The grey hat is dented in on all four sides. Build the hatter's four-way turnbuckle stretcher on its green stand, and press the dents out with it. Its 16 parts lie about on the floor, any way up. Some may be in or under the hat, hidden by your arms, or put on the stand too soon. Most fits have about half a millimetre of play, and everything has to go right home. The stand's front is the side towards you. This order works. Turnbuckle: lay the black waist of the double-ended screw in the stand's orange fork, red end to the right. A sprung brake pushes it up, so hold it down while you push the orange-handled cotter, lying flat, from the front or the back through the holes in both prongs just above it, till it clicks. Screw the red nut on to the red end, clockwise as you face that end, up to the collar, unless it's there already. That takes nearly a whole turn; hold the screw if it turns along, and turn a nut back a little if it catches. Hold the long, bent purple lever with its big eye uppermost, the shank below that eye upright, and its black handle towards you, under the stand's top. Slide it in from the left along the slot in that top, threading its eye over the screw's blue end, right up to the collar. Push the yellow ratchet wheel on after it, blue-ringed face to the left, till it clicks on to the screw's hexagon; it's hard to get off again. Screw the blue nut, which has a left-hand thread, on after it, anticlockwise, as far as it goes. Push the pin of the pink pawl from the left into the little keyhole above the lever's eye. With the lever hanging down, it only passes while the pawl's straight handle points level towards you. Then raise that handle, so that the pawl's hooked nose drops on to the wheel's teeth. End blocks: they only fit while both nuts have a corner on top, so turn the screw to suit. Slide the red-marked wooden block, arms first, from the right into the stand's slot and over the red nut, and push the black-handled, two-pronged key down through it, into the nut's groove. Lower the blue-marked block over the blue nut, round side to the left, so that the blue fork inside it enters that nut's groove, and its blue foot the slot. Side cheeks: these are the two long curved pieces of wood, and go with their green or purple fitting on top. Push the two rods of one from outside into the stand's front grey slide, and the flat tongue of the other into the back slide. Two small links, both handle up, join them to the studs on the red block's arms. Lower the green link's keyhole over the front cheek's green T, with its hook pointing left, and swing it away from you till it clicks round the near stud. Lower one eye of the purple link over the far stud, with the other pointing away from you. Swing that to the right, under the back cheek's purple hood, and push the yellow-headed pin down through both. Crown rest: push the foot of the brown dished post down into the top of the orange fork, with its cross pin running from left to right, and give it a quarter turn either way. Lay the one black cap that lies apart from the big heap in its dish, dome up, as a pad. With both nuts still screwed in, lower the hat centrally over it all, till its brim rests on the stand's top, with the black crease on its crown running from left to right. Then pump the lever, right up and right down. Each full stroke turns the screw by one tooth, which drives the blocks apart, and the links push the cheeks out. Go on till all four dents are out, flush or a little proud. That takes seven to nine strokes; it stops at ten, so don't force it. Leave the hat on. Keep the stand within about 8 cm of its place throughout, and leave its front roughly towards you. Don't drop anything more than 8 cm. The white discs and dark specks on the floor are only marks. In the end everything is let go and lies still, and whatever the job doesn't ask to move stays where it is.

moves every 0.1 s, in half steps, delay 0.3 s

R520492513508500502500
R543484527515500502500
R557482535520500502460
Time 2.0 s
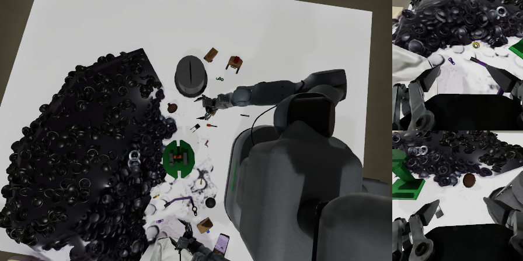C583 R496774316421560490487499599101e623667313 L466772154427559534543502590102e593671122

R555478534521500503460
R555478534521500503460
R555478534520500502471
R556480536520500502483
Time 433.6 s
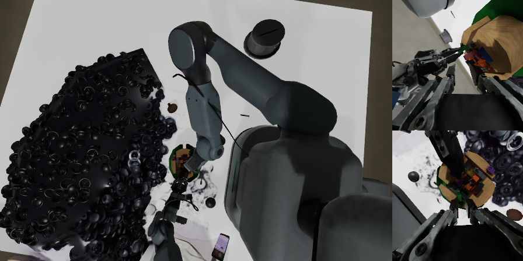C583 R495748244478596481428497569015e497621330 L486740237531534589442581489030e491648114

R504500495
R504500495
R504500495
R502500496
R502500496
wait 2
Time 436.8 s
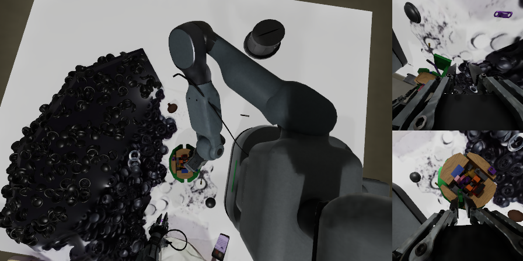C583 R495748243478595480428498569015e497621330 L457760174510588546409526469030e500629099

L480544449486504511500
L483546451486504509500
L481542451488502510500
L490528466493502507500
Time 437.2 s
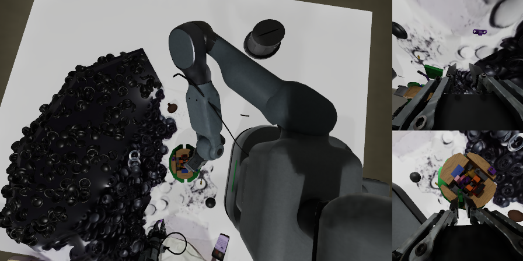C583 R495748243478595480428498569015e497621330 L451768163502593537406515469030e501631099

L495524473493502504500
L490526473492502505500
L490524473493502504500
L495520477495502503500
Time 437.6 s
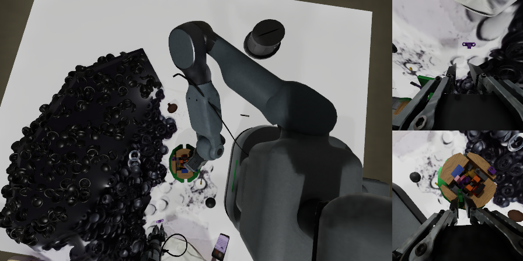C583 R495748243478595480428498569015e497621330 L448775156497595531405507470030e500633101

L495520484
L499518491497500502500
L497516492
L500516493
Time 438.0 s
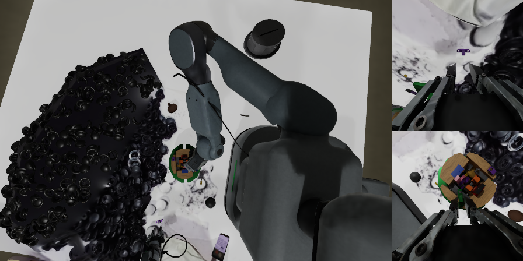C583 R495748243478595480428498569015e497621330 L446779151495596527404503471030e499635102

L499516491498502501500
L499516491
L499512491
L500506493
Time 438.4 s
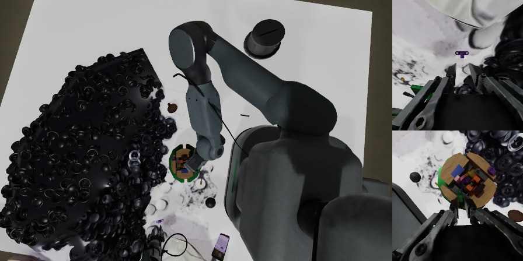C583 R495748243478595480428498569015e497621330 L445782151494596526404501472030e498637103

L503504493
L504502495
L502502496
L502502496
